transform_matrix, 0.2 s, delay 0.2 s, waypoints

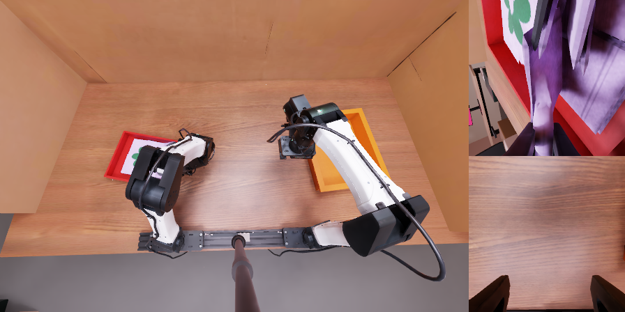R 278 -168 181, -1 0 -100, 0 -100 0, 55. L 264 297 68, -7 83 -55, 0 -55 -84, 11. Camera 63 32 796, 33 -1 -94, -2 -100 0
right matrix: 1.000 -0.002 -0.009 0.278 -0.002 -1.000 -0.002 -0.168 -0.009 0.002 -1.000 0.181; gripper: 0.055
left matrix: 0.998 -0.001 -0.070 0.264 0.058 -0.548 0.835 0.297 -0.040 -0.837 -0.546 0.068; gripper: 0.011

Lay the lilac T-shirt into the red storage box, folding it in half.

right matrix: 1.000 0.002 -0.013 0.274 0.002 -1.000 0.006 -0.170 -0.013 -0.006 -1.000 0.183; gripper: 0.056
left matrix: 0.996 -0.022 -0.083 0.257 0.058 -0.540 0.840 0.299 -0.063 -0.841 -0.537 0.062; gripper: 0.000
